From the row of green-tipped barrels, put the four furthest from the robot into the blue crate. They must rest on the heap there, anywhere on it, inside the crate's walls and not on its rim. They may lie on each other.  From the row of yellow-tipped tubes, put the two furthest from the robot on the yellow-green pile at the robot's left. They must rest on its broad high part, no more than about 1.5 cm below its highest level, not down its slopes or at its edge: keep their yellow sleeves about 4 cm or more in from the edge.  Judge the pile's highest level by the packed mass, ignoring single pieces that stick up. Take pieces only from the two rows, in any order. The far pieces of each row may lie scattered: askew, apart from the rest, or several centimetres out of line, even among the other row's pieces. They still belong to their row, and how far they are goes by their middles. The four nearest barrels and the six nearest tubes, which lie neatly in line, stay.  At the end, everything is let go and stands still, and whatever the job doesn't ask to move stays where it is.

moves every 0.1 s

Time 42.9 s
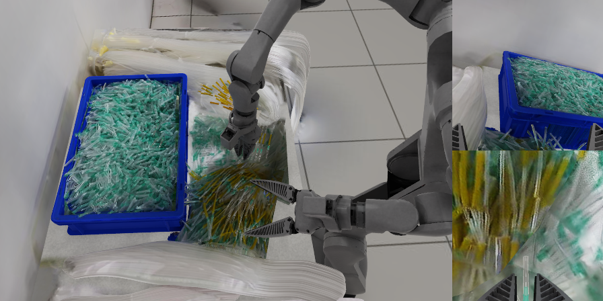C556 R513760421501600501424500565017e556637470 L513706348409534524514470594119e676669322

R496496494
R498498496
R499499497
R499498497
R499499498
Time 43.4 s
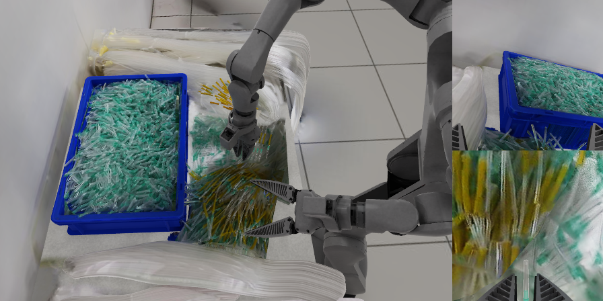C556 R512759421500600501424500565017e556636469 L513706348409534524514470594119e676669322

hold
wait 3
R500503500
R500506501
R500507501
R500507501
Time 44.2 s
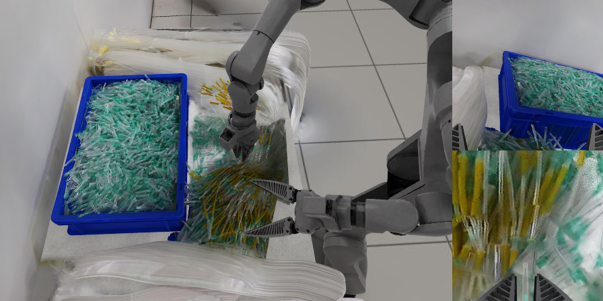C556 R512761420500600500424500565017e556636469 L513706348409534524514470594119e676669322

R500507500
R501506500e499497499
R501506500e499496499
R498502498
hold
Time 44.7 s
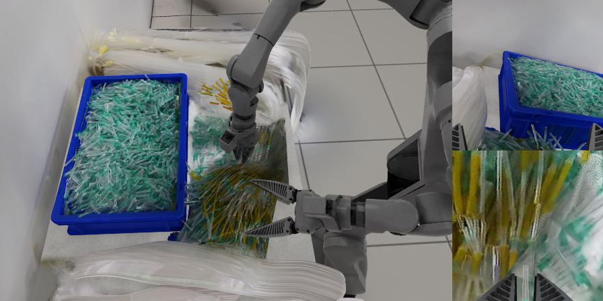C556 R512763421500600500424500565017e556636468 L513706348409534524514470594119e676669322

hold
hold
hold
R500501500500499500483
R500501500500499500483
hold
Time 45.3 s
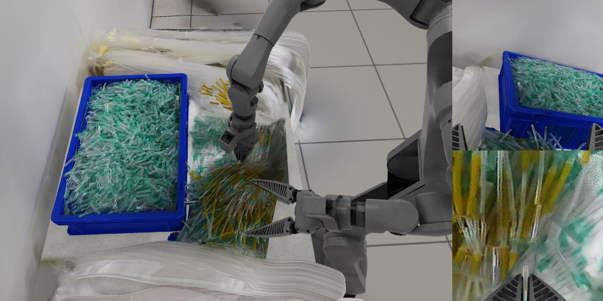C556 R512764420500600500423500564004e556636468 L513706348409534524514470594119e676669322

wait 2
R500493500
R501486500
R496470501
R492459503
R493472502
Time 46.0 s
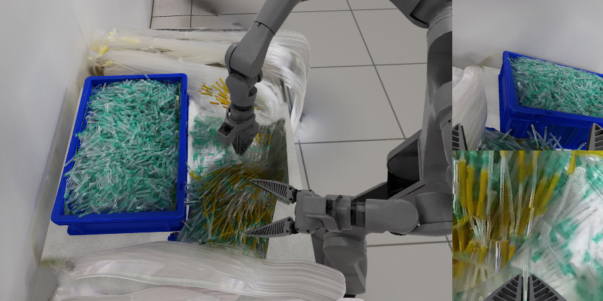C556 R510753421500600500423500564004e556630469 L513706348409534524514470594119e676669322

R497489501
R501497500
R501498500
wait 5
R489494502500498503496
R479488505501495505496
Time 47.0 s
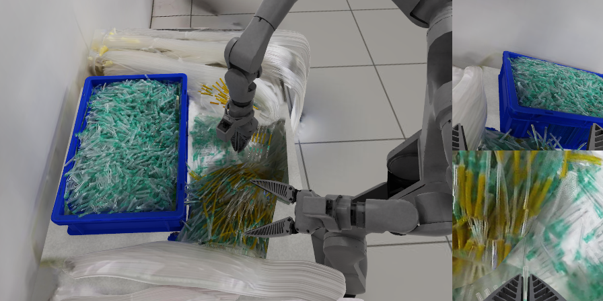C556 R508750422498600501422498562004e556627469 L513706348409534524514470594119e676669322

R470483506501494507496
R467482506501493507496
R466481507501492508496
R467481508502493508496
R468481507502493507496
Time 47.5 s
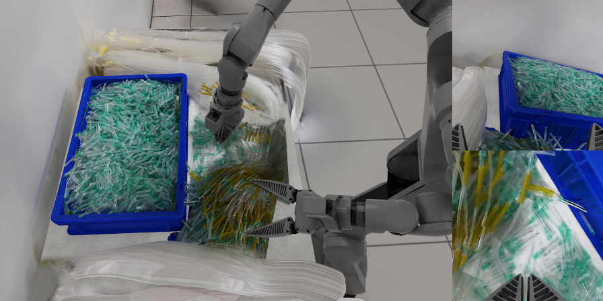C556 R492740425486599502416487552004e556621470 L513706348409534524514470594119e676669322

R467482507501492507496
R465483507501492508496
R465483508501493508496
R466484508501493507496
R464487509501494507496
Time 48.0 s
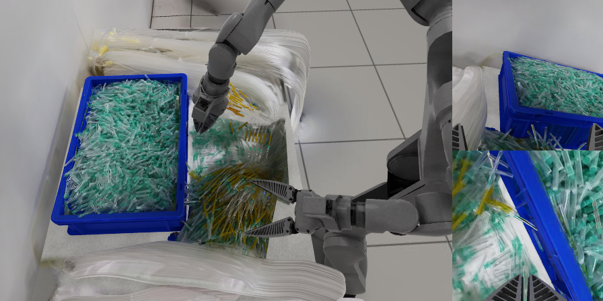C556 R475732429474596501412475540004e557617470 L513706348409534524514470594119e676669322

R463490509501494507496
R464492509502493506496e499509501
R464495508502494506496e498513500
R466502509500495505496
R467504509500494504496
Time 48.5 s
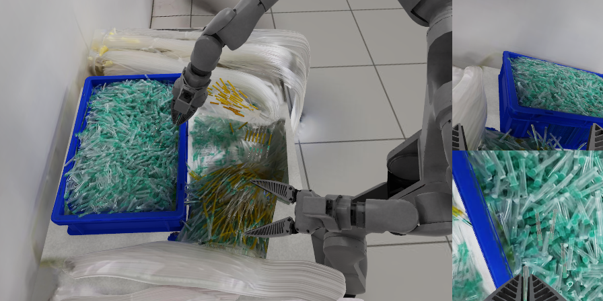C556 R457729434463593500411465530004e556621470 L513706348409534524514470594119e676669322

R480503505501497503496
R485509501501498502496
R484513502501498501496
R484514503500497501496
R487512501
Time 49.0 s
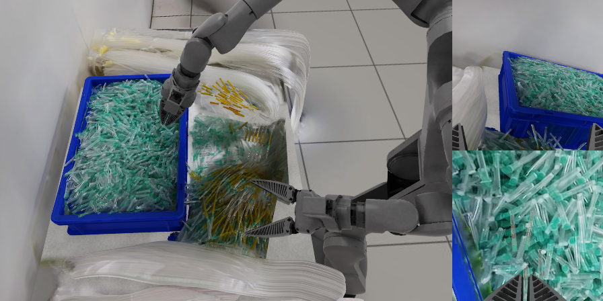C556 R448732436460592499412462527004e555627467 L513706348409534524514470594119e676669322

R490510502501498501496
R493509501
R496509500
R498509500
R499509500
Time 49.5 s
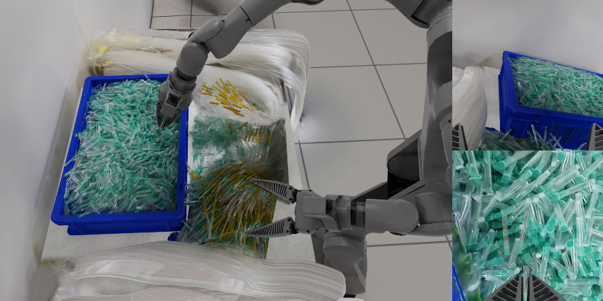C556 R445735436459591499412461526004e554631464 L513706348409534524514470594119e676669322

R500508501
R500508501
R499508501
R499506500500499501518
R500504500500499500518
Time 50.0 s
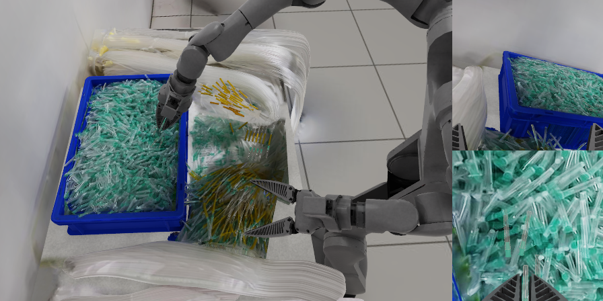C556 R444737436459591499412461526013e554633464 L513706348409534524514470594119e676669322

R500502501500500500514
hold
R501502500
R501502500
hold
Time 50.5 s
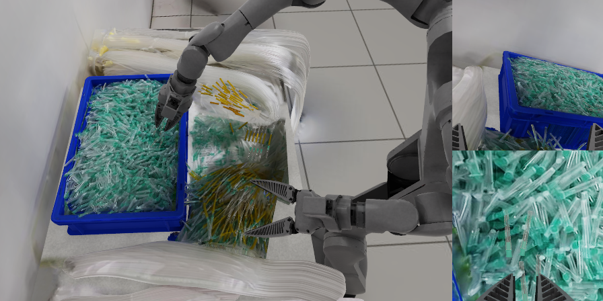C556 R444738436459591499412461526020e555632465 L513706348409534524514470594119e676669321

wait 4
R503488501 L498499495
R507477501 L496499490
R516475505501497498500 L495497488e495504482
R527481509501495496500 L494497486e494503476
R528485511501495495500 L495499488
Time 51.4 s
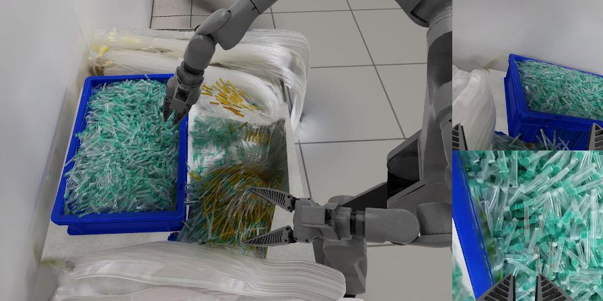C556 R454731438464593498409465521020e557623471 L511705342409534524514471595119e674670316

R529491512501494495500 L495500488
R530497512502493495500 L494499488e494502480
R532500512502493494500e511491520 L494499487e493499473
R532504511501493494500e511495519 L494498487
R533509513501493493500 L494497486
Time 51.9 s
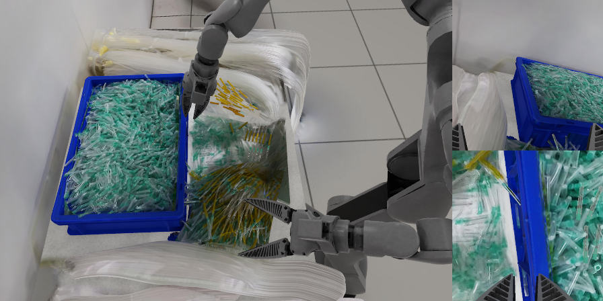C556 R470733444474597498404475508020e562617480 L508705334409534524514471595119e671671308

R532509512501493493500 L494499487e494499482
R530511509501493494496 L494499488e494497479
R530514509501493494500 L494498486
R530516509501492494500 L494498485
R529517510501492494500 L494499486
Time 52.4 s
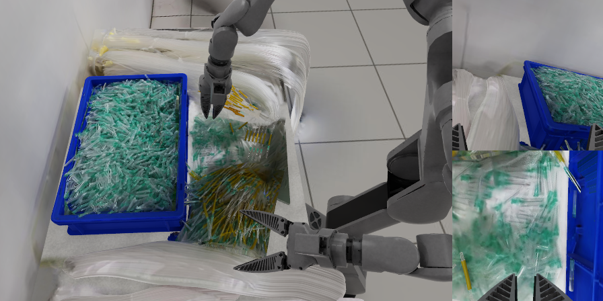C556 R486741450486599498401486495016e565617485 L505704326409534523513471595119e669671302

R529518509501493493500 L494499488
R529518509502493493500e504510508 L495499488e494499487
R528521508502493494500e504512508 L497499494e497496489
R525522506500495494500 L498500498
R521518505500496495500
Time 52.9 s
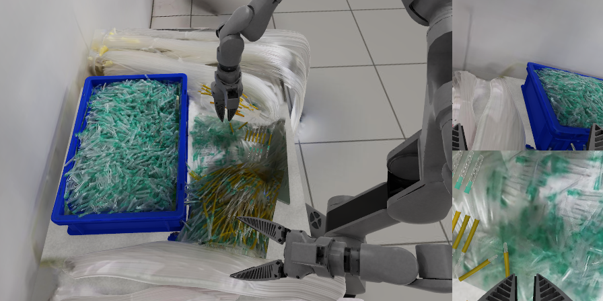C556 R499750454496600499401496484016e567620488 L503704322409534524514470594119e667671299

R516514505501497497500
R511509503501498498500
R506509500
R503511500
R503511501500499499500 Le500494494
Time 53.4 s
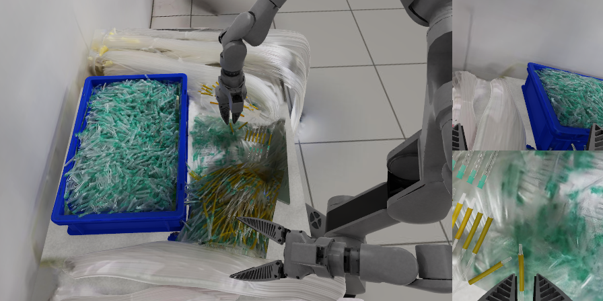C556 R503755455499600500402499482016e567623489 L503704322409534524514470594119e667671298

R502508501 Le500494493
R502507500
R502507500
R501506501
R501506501
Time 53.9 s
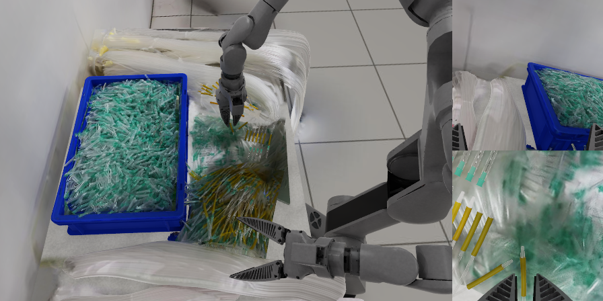C556 R503758455499600500402499482016e566625488 L503704322409534524514470594119e667670297

R501505500
R501503500
Le500496496
Le500496496
hold
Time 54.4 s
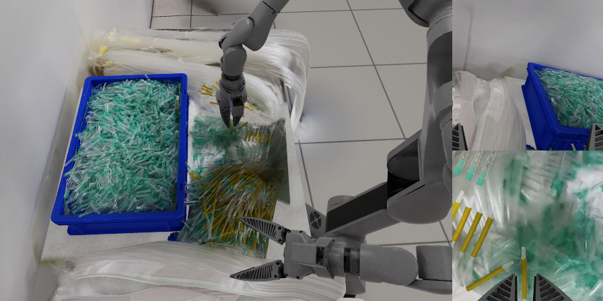C556 R503759455499600500402499482016e566626488 L503704322409534524514470594119e667669296

hold
hold
R501504501500499500500
R501506502
R501506502
R500505501
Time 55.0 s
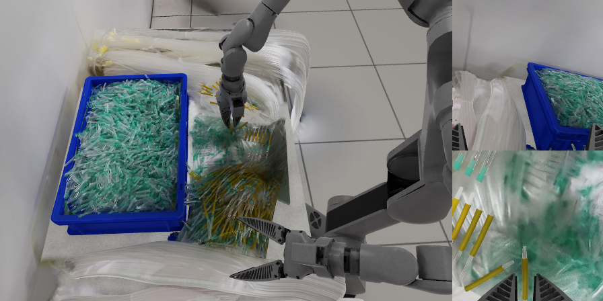C556 R503761456499600500402499481016e566627488 L503704322409534524514470594119e667669296

R501506500
R501505500
R501505500
R500505500
R500503500
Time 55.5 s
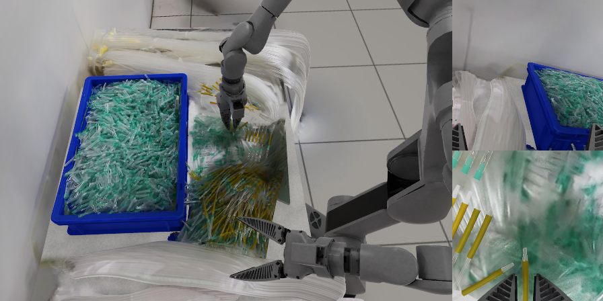C556 R504764456499600500402499481016e566628488 L503704322409534524514470594119e667668296

hold
hold
hold
R500500500500499500484
R500500500500499500484
hold
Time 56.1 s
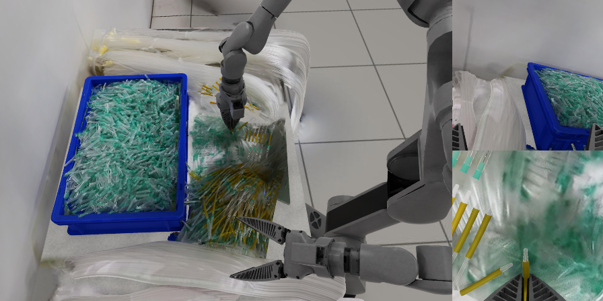C556 R503764456499600500402499480003e566628488 L503704322409534524514470594119e667668296

hold
hold
R501493500
R500486500
R499470496
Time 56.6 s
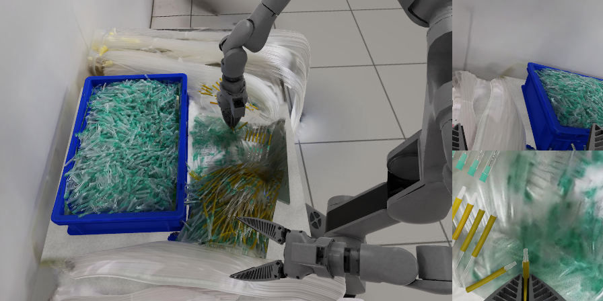C556 R504762455500600500402500479003e566627488 L503704322409534524514470594119e667668296

R499459493
R496471494
R496488498
R499496499
R499497499
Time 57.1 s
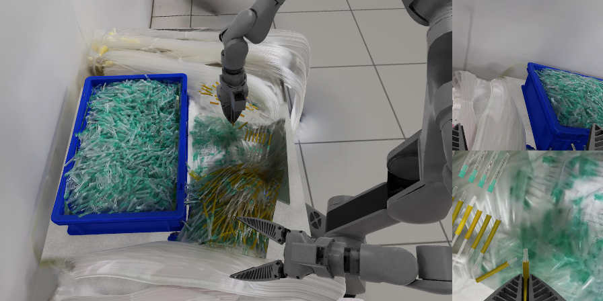C556 R504752454500600500402500479003e567620489 L503704322409534524514470594119e667668296

R499498499
R499498499
R499498499
hold
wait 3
R501496487500502500497
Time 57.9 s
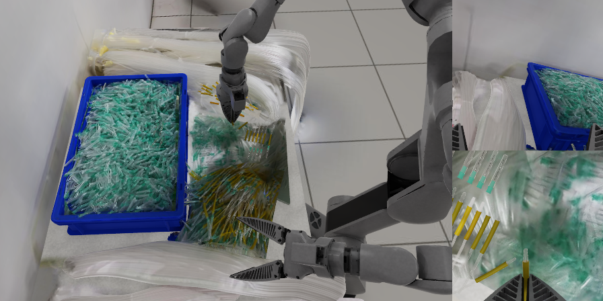C556 R504751453500600500402500481003e567620488 L503704322409534524514470594119e667668296

R502493475500504500497
R502491468500505500497
R503491467500505500497
R503491467501504500497
R502495478
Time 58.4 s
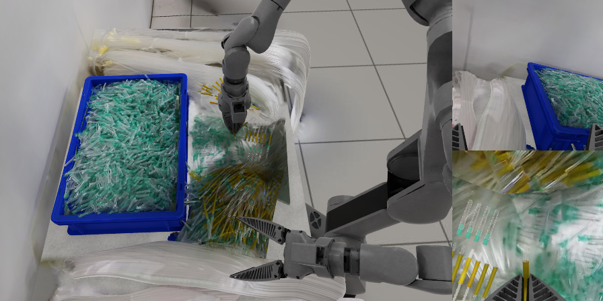C556 R505746437500600499401500489003e563618482 L503704322409534524514470594119e667668296

R501496477501503500497e493506490
R502494470500505500497e491508486
R507497467500505499497
R504498477
R503499477501503500497
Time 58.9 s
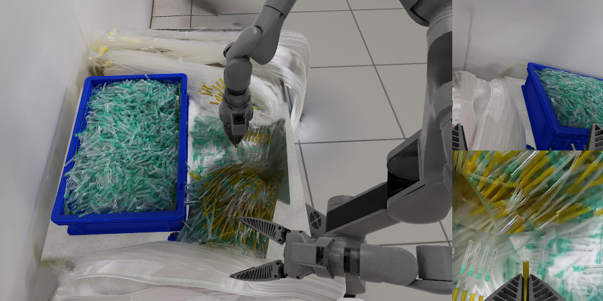C556 R506743424500600499400500495003e559620475 L503704322409534524514470594119e667668296

R503498469501504500497
R504498465501504500497
R503500476
R503501477500502500497e494512485
R503500469500503500497e493515480
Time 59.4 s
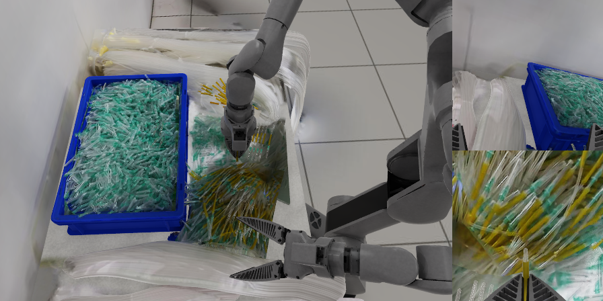C556 R507741408500600500400500502003e555623465 L503704322409534524514470594119e667668296

R504502466501504500497
R504503476
R503503475500502500497
R503502468
R504503464500502500497
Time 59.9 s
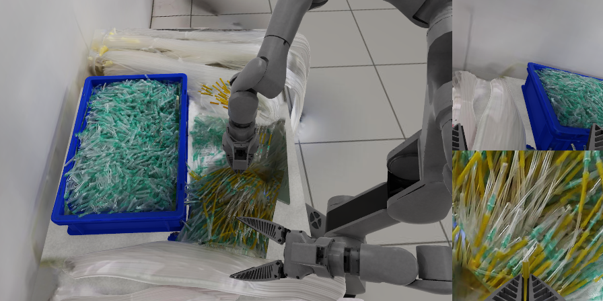C556 R508740392499600500400499507003e552628452 L503704322409534524514470594119e667668296

R504503474
R504503474500502500497
R503502468500503500497
R504502463500503499497
R504503473
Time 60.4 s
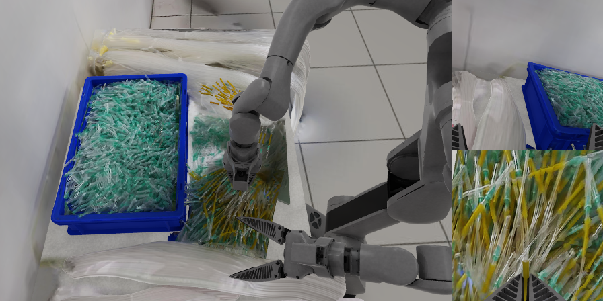C556 R509740379500600500401500512003e552632439 L503704322409534524514470594119e667668296

R505506476500502500497
R504508476
R504509477500501500497
R503508481
R501506486501501500497
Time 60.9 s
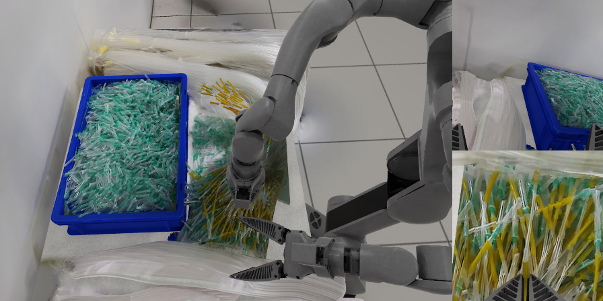C556 R511743367500600499401500515003e554636428 L503704322409534524514470594119e667668296

R501505491
R500507495
R499509499
R499508500
R500508499
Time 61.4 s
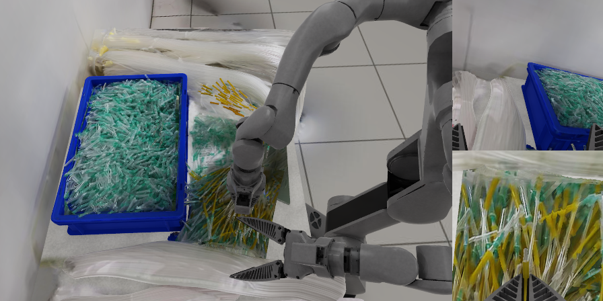C556 R511745365500600500401500516003e555639424 L503704322409534524514470594119e667668296

R499508499
R498508499
R498507500
R498505500500500501515
R498503500500500501515
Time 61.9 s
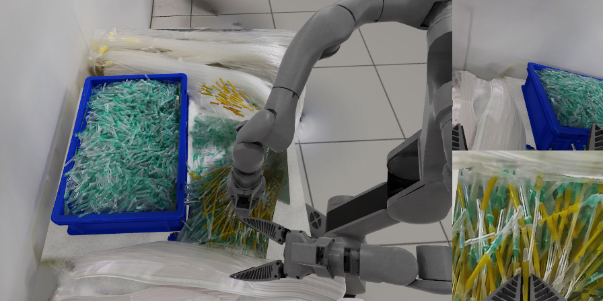C556 R511748365500600500401500516005e556641424 L503704322409534524514470594119e667668296

R499502500500500500512
hold
hold
hold
hold
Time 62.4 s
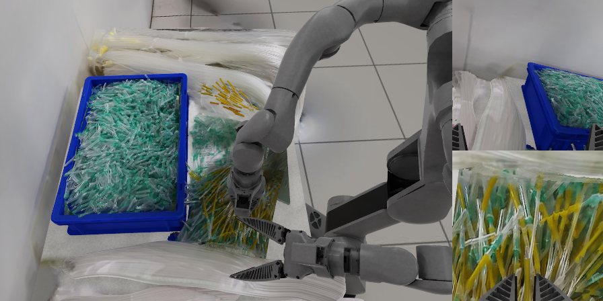C556 R511748365500600500401500516016e556640424 L503704322409534524514470594119e667668296

hold
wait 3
R500487503
R500475505
R499475519500504500500
R500482531500507500500
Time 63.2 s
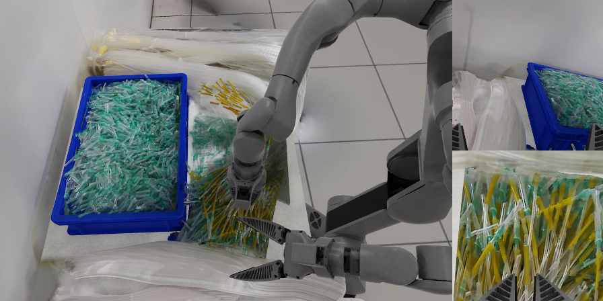C556 R511742367500600499401500517016e554636427 L503704322409534524514470594119e667668296

R499486538501508500500
R500491538501509500500
R501496539500509500500
R504501540500509499500e498494536
R503501527500506498500e499487523
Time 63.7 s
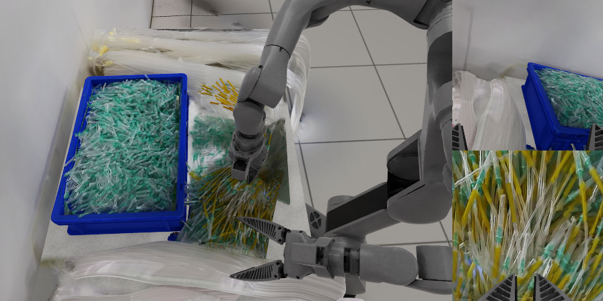C556 R512740387500600500405500532016e552634446 L503704322409534524514470594119e667668296

R496497524500506501500
R500498530499508500500
R503501539500509499500e503494533
R503501526500506499500e502487521
R498498523500505501500
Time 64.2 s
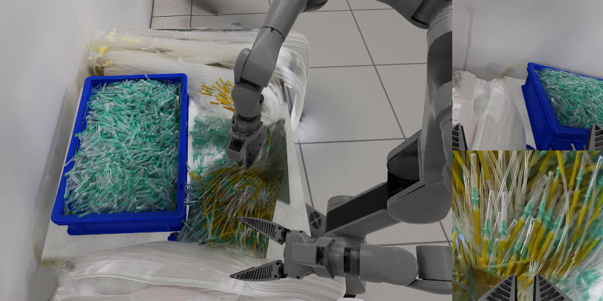C556 R513740400500600500409500542016e553632457 L503704322409534524514470594119e667668296

R499500529500506501500
R501502537500508500500
R502502525500506499500e505486519
R503504524500505499500e506483517
R497500526499506501500
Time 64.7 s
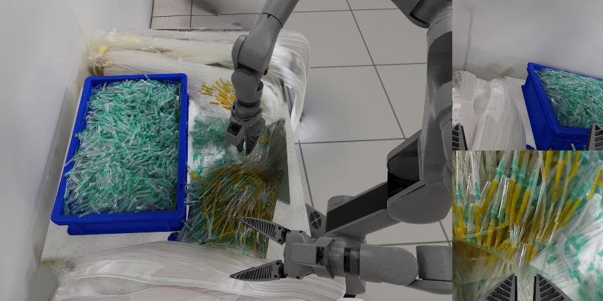C556 R513742414500600501414500551016e555628468 L503704322409534524514470594119e667668296

R499502534499508500500
R501502523499505500500
R501503523499505500500e507487515
R501506529500506500500e509486517
R497503531500507501500
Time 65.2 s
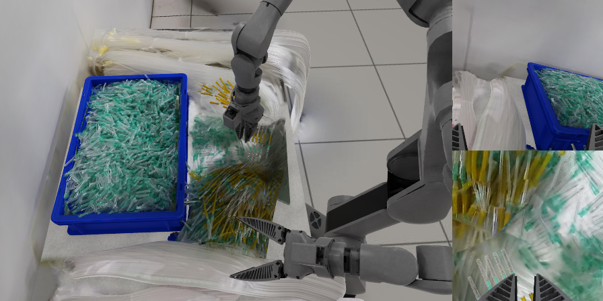C556 R514745430500600501420500560016e560625478 L503704322409534524514470594119e667668296

R500502520499505500500
R501503522499505500500
R500506530500506500500e511496517
R500507535500507500500e513496519
R498502520499504501500
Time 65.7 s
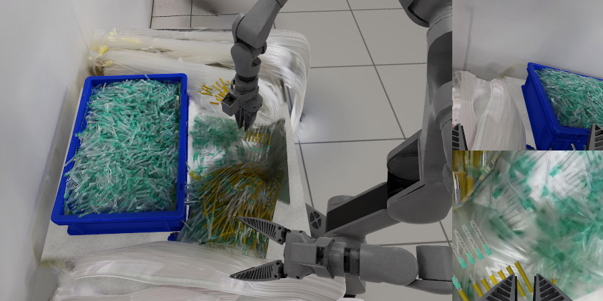C556 R514749445500600501427500568016e565625486 L503704322409534524514470594119e667668296

R499505520499504501500
R501508524500505500500
R502508524500505500500
R501507519499505500500
R501505512499503500500
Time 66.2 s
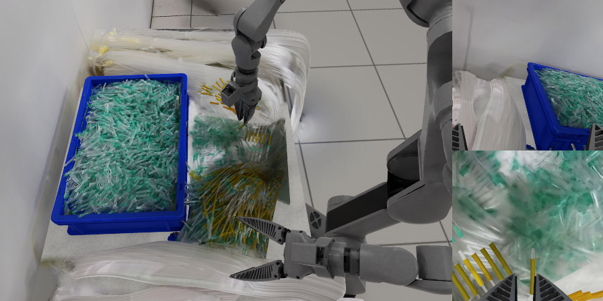C556 R514752455500600500432500573016e569626492 L503704322409534524514470594119e667668296

R500508507
R501510503
R502510502
R501508501500501499500
R501506501
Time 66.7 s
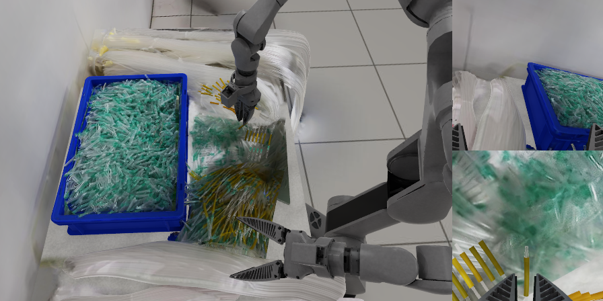C556 R514756458500600500433500574016e569629492 L503704322409534524514470594119e667668296

R501506500
R501506501
R501506501
R501505500
R501503500
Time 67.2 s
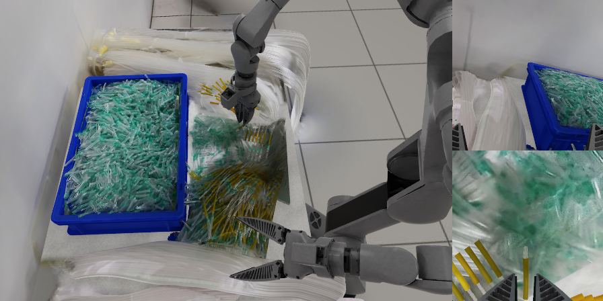C556 R514759458500600500433500574016e569630492 L503704322409534524514470594119e667668296

hold
hold
hold
R501503500
R501506501
R501506501
